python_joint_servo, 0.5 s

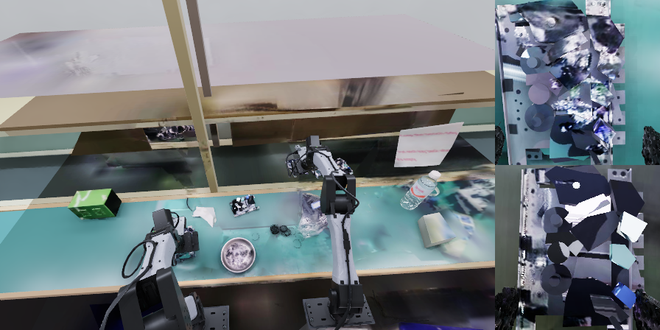R joints -4 151 134 -46 -9 -16, 611 -249 30, 45 12 -89, 23 -97 -1, 78. L joints 19 72 35 -34 6 11, 242 294 54, 34 0 -94, 11 -99 4, 93. Camera -118 49 854, 69 -3 -72, -6 -100 -3
right.servo_j([-0.077, 2.637, 2.341, -0.811, -0.149, -0.275])
right.gripper.move(0.078)
left.servo_j([0.338, 1.255, 0.615, -0.593, 0.110, 0.194])
left.gripper.move(0.093)

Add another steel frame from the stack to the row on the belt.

right.servo_j([-0.075, 2.639, 2.304, -0.779, -0.139, -0.275])
right.gripper.move(0.037)
left.servo_j([0.347, 1.260, 0.599, -0.559, 0.070, 0.179])
left.gripper.move(0.094)
